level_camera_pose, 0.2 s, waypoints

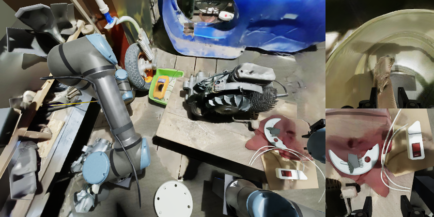R 496 596 79, -1 100 2, -19 1 -98, 42. L -466 948 562, -44 89 16, 34 0 94, 32. Camera 850, -10 92 38, 99 11 0
R624649270499600502481501402042 L384737391456589516534500594032

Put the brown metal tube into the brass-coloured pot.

R624649270499600501481501402042 L384737391456589516534500594047
